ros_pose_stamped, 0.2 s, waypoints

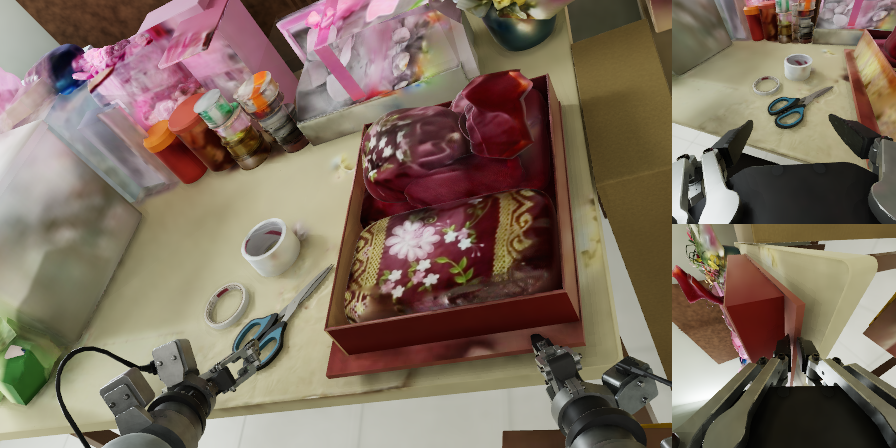R 479 -73 32, 83 39 -40, -44 1 -90, 12. L 493 346 98, 78 26 -57, 31 -95 0, 97. Camera 91 -242 705, 63 46 -63, 12 -86 -50
right_pose: {position: {x: 0.4789, y: -0.0733, z: 0.0318}, orientation: {x: -0.659, y: 0.517, z: -0.246, w: 0.488}}
right_gripper: {position: 0.0124}
left_pose: {position: {x: 0.4926, y: 0.3455, z: 0.0975}, orientation: {x: -0.875, y: -0.142, z: -0.457, w: 0.072}}
left_gripper: {position: 0.0972}

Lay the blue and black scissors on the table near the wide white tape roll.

right_pose: {position: {x: 0.4762, y: -0.0715, z: 0.0209}, orientation: {x: -0.661, y: 0.519, z: -0.240, w: 0.486}}
right_gripper: {position: 0.0000}
left_gripper: {position: 0.0967}
